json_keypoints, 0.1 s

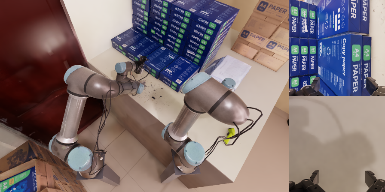R 368 -566 52, 0 0 -100, -96 -28 0, 88. L 746 -81 160, 60 -62 -51, -35 36 -86, 88. Camera -190 -11 1082, 56 -4 -83, -5 -100 1
{"right": {"points": [368.5, -566.1, 171.8, 420.0, -551.6, 51.7, 316.6, -581.3, 52.0]}, "left": {"points": [674.7, -6.0, 221.1, 727.3, -61.0, 113.9, 765.3, -100.2, 206.6]}}

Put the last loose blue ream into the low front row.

{"right": {"points": [368.6, -565.9, 171.7, 420.1, -551.4, 51.5, 316.7, -581.1, 51.8]}, "left": {"points": [647.4, 20.6, 249.7, 700.1, -34.8, 142.7, 737.9, -73.9, 235.6]}}
